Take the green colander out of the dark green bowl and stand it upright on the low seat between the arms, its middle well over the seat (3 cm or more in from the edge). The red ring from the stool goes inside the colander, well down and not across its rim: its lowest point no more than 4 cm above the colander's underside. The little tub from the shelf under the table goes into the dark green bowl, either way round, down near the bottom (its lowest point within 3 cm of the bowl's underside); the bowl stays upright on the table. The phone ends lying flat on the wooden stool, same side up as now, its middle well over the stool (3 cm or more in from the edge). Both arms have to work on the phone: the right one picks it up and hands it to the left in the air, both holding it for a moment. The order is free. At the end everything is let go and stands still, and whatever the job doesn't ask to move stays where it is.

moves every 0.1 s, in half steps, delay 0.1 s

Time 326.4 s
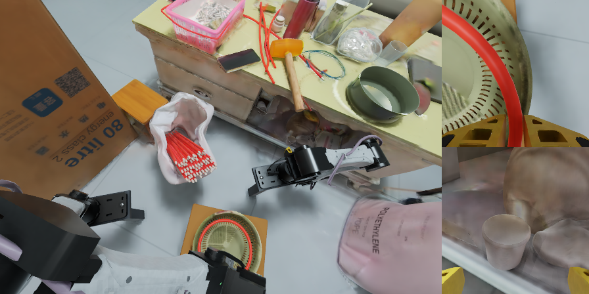C566 R625701341500520598599488502070 L520648212515593467471473408010

R504496500
R504496500
R506496501
R509496500
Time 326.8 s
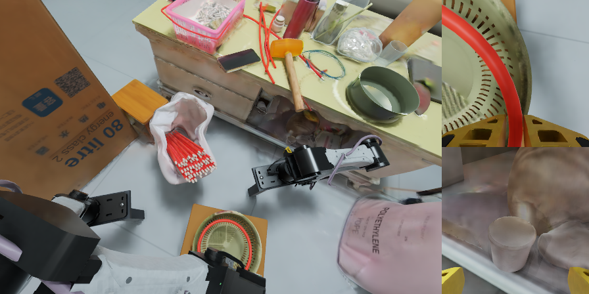C566 R624701341499519598599489503070 L519648212515593467471473408010

R509498500
R509496500
R509496500
R506498501
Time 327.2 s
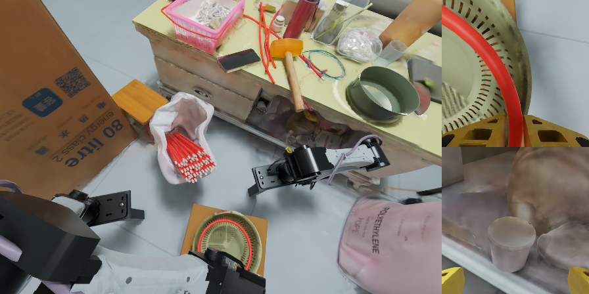C566 R625700342499519598599488503070 L519648211515593467471473408010

hold
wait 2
R502504510502496501500 L508504502
R502506519502492501500 L517508502
R502510528502488501500 L523516503
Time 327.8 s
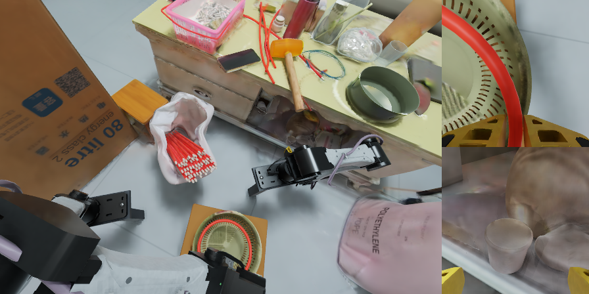C566 R625700342498519598599487504070 L519648211515593467471473408010

R502510530504486502500 L529522504
R502510530504484502500 L529526501
R502508530505484503500 L527528500
R500504531507484499500 L521532502
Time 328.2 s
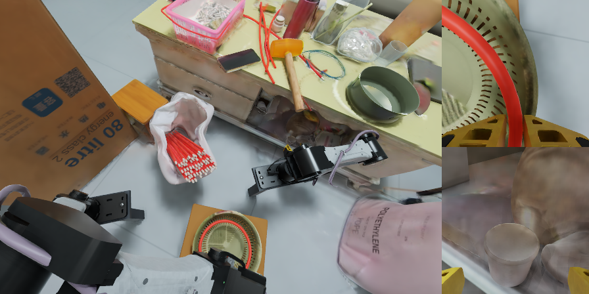C566 R625702347491519598599489511070 L521653211514594467471472408010

R502502530506486496500 L519532503
R496504521504490502500 L513522505
R493506514503494504500 L512520506
R492506512503496504500 L511520505
